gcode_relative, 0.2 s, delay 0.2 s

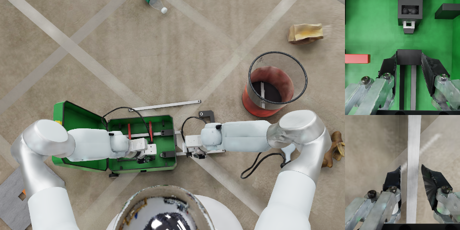R 354 -135 31, 0 17 -98, 100 -2 0, 24. L 361 52 30, -1 -40 -91, -100 2 0, 28. Camera 99 -10 1425, 30 -3 -95, -10 -99 0

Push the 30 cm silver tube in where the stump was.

T1 G91 G1 X-0.5 Y-43.8 Z-3.6 A1.2 B-0.1 C-0.1 S25.1
T2 G91 G1 X0.0 Y0.0 Z0.0 A0.0 B0.0 C0.0 S15.2
